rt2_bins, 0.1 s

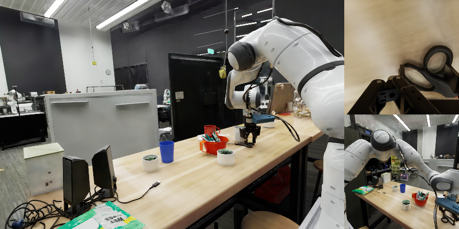R 455 -465 22, 1 -1 -100, 36 93 -1, 59. Camera -23 545 351, 76 -64 -13, -65 -76 -5

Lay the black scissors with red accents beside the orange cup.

0 128 128 127 128 129 129 0
